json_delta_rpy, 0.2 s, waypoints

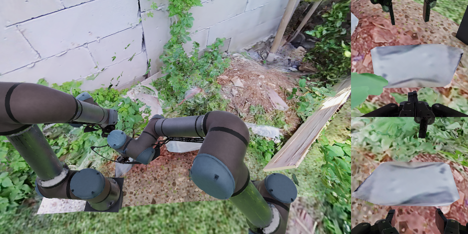R 207 272 116, 16 1 -99, 75 -65 12, 64. L 325 381 89, -30 -44 -85, -66 74 -15, 0. Camera -194 9 1123, 54 3 -84, 3 -100 -2

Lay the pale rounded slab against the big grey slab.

{"right": {"position": {"x": -1.1, "y": -8.5, "z": -34.9}, "rotation": {"roll": -0.9, "pitch": -0.3, "yaw": 0.0}, "grip": 0.74}, "left": {"position": {"x": -1.5, "y": -8.6, "z": -35.1}, "rotation": {"roll": -0.7, "pitch": -0.8, "yaw": 0.0}}}
